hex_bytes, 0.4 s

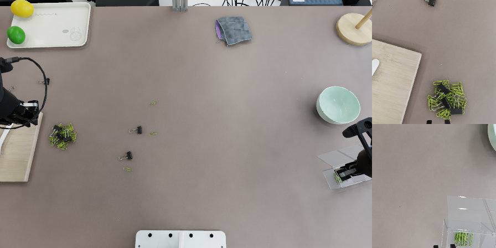R 445 677 104, 0 100 0, 93 0 36, 18. L -440 642 237, 0 100 0, 97 0 26, 18. Camera 785, 1 94 34, 100 -1 0

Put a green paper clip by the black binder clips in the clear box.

BEC3B886C8018034BDCC6800800800800800800CCA
